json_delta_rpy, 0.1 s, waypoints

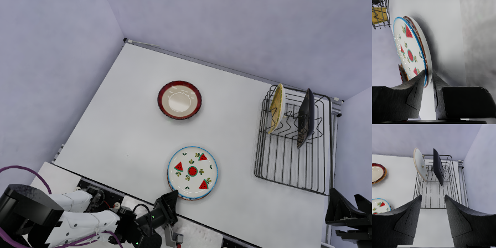R 258 -356 340, 97 9 -23, 9 -100 2, 48. L 114 13 25, 61 -59 -52, -53 18 -83, 15. Camera 159 -21 748, 32 12 -94, 33 -94 -1

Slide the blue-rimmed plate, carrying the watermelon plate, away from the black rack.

{"right": {"position": {"x": 4.9, "y": -0.1, "z": -6.7}, "rotation": {"roll": 0.8, "pitch": 1.7, "yaw": 1.0}}, "left": {"position": {"x": 1.6, "y": 13.9, "z": 6.4}, "rotation": {"roll": -0.9, "pitch": -1.0, "yaw": 2.4}, "grip": 0.00}}
